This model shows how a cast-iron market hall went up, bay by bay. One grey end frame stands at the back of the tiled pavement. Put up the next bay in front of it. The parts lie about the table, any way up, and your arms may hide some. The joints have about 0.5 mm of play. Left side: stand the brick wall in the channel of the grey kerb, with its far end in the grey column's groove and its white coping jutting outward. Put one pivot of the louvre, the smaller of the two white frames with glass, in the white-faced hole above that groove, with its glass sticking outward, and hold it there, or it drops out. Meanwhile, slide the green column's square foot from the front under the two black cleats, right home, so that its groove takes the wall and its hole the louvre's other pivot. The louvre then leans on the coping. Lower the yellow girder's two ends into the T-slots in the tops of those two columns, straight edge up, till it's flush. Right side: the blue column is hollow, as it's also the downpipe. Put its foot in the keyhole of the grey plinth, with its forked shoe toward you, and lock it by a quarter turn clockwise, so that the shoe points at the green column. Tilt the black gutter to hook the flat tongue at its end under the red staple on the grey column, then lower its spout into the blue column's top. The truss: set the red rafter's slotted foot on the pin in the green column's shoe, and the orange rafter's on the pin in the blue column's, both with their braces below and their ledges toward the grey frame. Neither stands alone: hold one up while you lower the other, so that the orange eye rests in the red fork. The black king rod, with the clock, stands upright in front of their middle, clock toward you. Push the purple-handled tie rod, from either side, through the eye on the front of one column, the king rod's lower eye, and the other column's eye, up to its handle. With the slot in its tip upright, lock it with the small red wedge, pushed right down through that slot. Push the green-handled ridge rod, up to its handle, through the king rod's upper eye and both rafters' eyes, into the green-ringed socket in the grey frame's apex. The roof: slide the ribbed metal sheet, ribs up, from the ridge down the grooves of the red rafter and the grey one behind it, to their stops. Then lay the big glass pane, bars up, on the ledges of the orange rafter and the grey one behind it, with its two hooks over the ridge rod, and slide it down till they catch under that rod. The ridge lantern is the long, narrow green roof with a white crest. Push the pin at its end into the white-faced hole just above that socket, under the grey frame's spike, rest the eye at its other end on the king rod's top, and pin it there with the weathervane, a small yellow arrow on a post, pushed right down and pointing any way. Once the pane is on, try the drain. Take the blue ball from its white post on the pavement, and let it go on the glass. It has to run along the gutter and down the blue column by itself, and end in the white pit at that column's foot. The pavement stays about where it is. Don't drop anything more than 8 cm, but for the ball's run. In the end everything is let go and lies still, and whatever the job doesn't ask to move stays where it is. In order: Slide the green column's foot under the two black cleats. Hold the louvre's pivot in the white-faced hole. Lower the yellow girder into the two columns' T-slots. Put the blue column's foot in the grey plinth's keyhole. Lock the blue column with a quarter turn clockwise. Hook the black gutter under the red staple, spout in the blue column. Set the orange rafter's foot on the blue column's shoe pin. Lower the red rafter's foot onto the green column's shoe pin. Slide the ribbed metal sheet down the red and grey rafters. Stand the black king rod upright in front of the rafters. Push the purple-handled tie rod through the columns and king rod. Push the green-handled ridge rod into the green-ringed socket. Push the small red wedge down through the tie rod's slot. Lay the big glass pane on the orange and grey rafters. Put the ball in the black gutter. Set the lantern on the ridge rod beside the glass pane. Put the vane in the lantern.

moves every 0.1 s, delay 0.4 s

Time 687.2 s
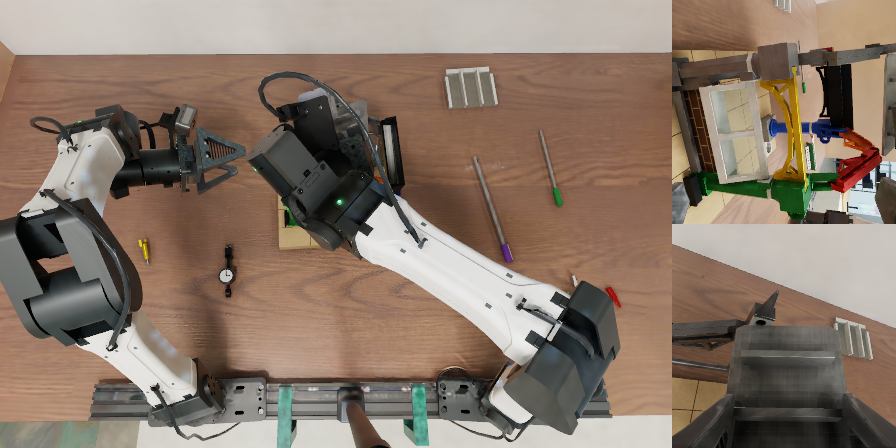C571 R503636333521546586590457501050 L457656331591532525535407493090

L502502500499500495500
R503502501498499499490 L502502500499500495500
R505503503 L502502500499500495500
R505504503497499499490 L502502500499500495500
R505505503497498499490 L502502499498500495500
R504504503497498499490 L502502499498500495500
R504503503497498499490 L502502500499500495500
R503500503 L502502500499500495500
R503500502 L502502500499500495500
R503500503 L502502500499500495500
R503500503 L502502499498500495500
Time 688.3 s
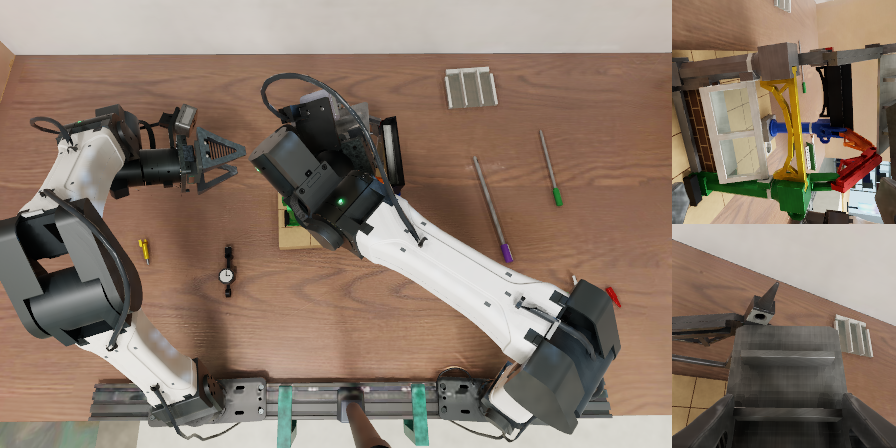C571 R504637333521547586590457502050 L457656331591532525535407493090

R504500503 L502502499498500495500
R503500502 L502503500499500495500
R503500502 L502502500499500495500
R503500502 L502502499498500495500
R503500502 L502502499498500495500
R503500503 L502503500499500495500
R503500502 L502502500499500495500
R503500502 L502502500499500495500
R503500502 L502502499498500495500
R500501501 L502502499498500495500
R497502500 L502502500499500495500
R497501500 L502502500499500495500
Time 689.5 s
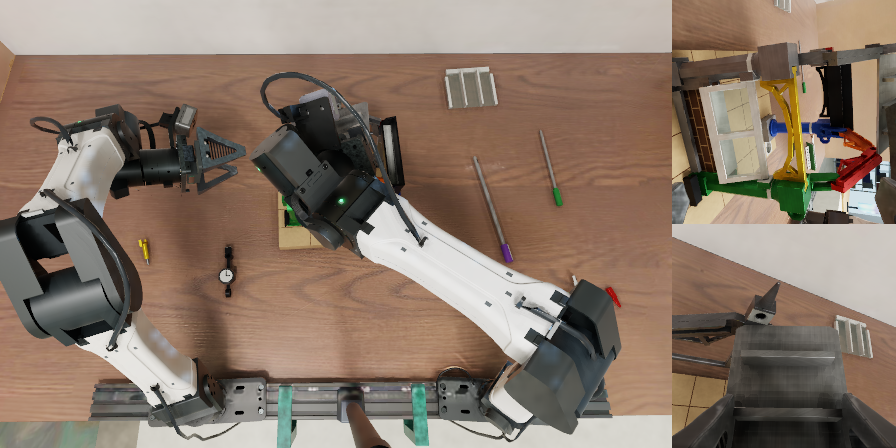C571 R504637333520547586590456503050 L457656331591532525535407493090

R495502499 L502502500499500495500
R493503499 L502502500498500495500
R491504499 L502502499498500495500
R489504498499498500490 L502502500499500495500
R490504498 L502503500499500495500
R490504498 L502503500499500495500
R491504499 L502503499498500495500
R491504499 L502503499498500495500
R491504499 L502503499498500495500
